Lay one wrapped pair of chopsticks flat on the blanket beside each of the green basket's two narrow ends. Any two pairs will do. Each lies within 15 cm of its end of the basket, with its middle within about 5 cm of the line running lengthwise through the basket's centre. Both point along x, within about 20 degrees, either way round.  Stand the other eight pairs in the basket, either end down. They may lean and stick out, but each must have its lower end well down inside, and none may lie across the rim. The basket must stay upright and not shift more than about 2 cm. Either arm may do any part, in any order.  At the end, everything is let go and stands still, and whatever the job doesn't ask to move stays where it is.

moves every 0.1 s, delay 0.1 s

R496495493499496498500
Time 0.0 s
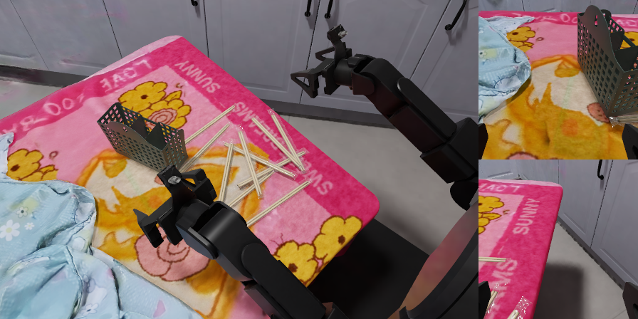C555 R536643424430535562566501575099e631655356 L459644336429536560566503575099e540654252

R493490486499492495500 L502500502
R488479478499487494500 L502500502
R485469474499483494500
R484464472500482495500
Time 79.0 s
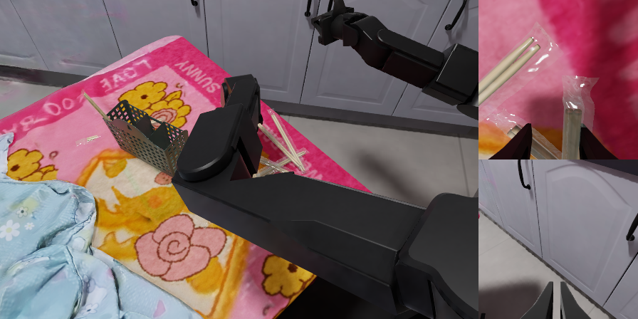C555 R547643470450536579584500554005e639633401 L497679395498600501597502525034e486601323

L508509498499500498495
L508507499499501499492
L509506499499501499492
L509506499499501499492
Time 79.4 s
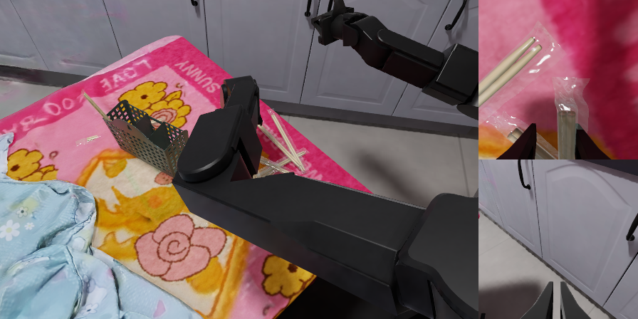C555 R547643470450536579584500554005e639633401 L496680394498600501597502525025e486601323

L509505499499501498492
L508504500499500499492
L506504500500500499493
L505504499500500499495
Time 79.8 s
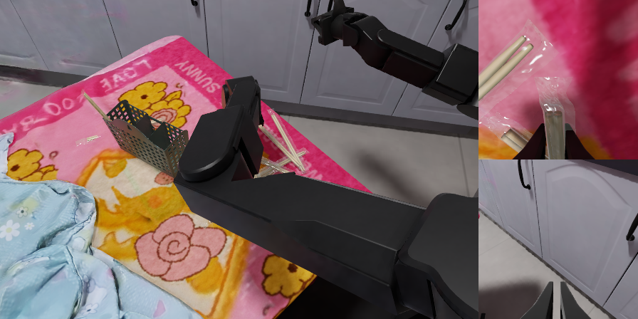C555 R547643470450536579584500554005e639633401 L498680394499600500597501524012e487601324

L503504499500500499495
L503504499500500499495
L502504498500500500495
L502504498500500500495
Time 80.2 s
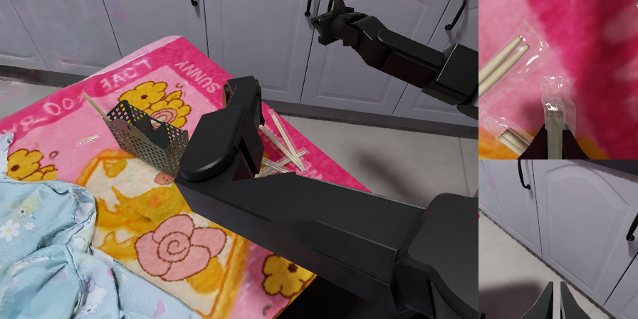C555 R547643470450536579584500554005e639633401 L498680395499600500597501524009e487602324

L503504498500500499506
L503494498
L503484498
L502467499
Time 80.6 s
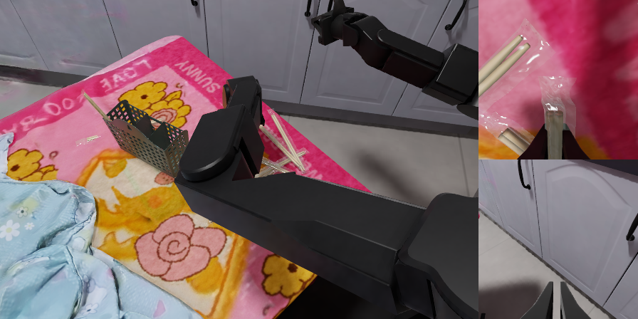C555 R547643470450536579584500554005e639633401 L499680394499600499597501524009e487601324

L500453503e484470498
L491461505503501501500e485472499
L485478503502501504500
L492496497
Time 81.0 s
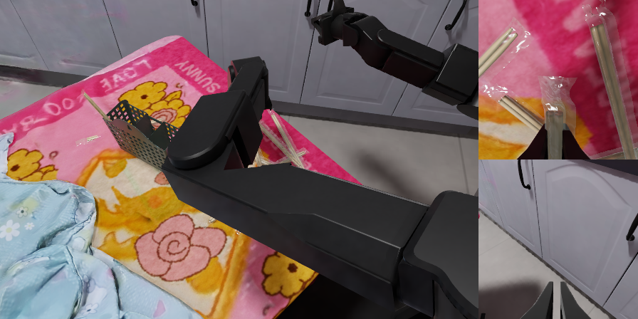C555 R547643470450536579584500554005e639633401 L502668396501600501597499523009e484595324

L494500496
L494499497
L494499497
L494499497
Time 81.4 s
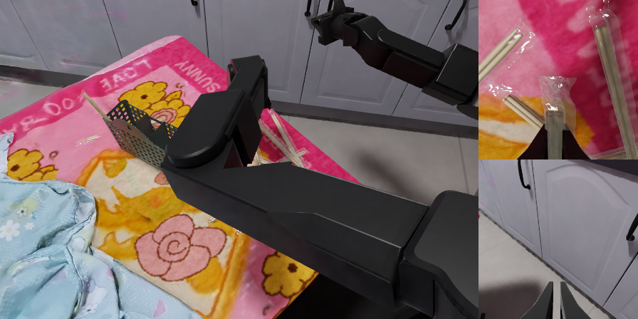C555 R547643470450536579584500554005e639633401 L501667396500600500597500523009e484594324

L496499498
L499498500
L501498501
hold
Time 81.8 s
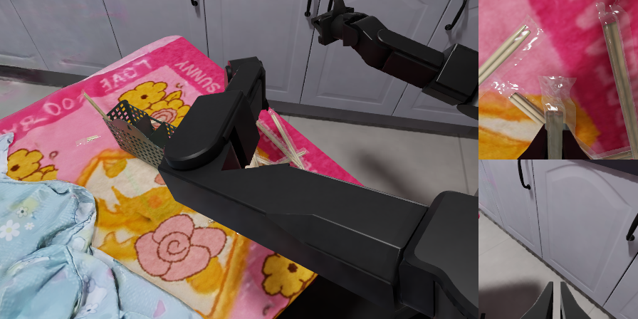C555 R547643470450536579584500554005e639633401 L500668395500600500597500523009e483594323

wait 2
L496489501504498503500
L492479502508496505500
L485465502513496507500
L477455505516494509500
